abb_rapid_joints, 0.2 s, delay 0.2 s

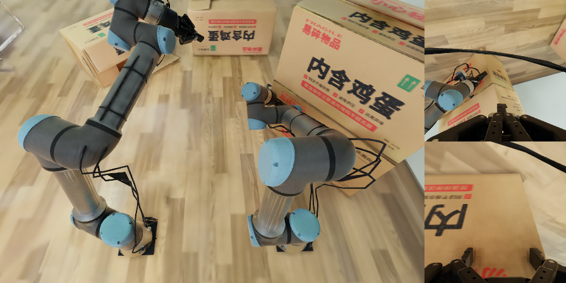R joints 92 -79 113 -155 -129 46, 598 -360 251, 44 -62 -66, 81 58 0, 88. L joints 66 -73 57 -111 -131 -299, 619 23 591, 15 -79 -59, 96 -3 28, 0. Camera -182 -19 1060, 56 1 -83, -2 -100 -2
T_ROB_R: MoveAbsJ [92.4,-79.5,113.1,-155.4,-129.3,45.5], vmax, fine, tool0;
T_ROB_R: g_MoveTo 87.6;
T_ROB_L: MoveAbsJ [65.5,-73.3,57.1,-111.3,-131.2,-299.1], vmax, fine, tool0;
T_ROB_L: g_MoveTo 0.0;

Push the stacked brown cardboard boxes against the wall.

T_ROB_R: MoveAbsJ [90.0,-73.6,103.7,-149.5,-131.0,49.2], vmax, fine, tool0;
T_ROB_R: g_MoveTo 87.4;
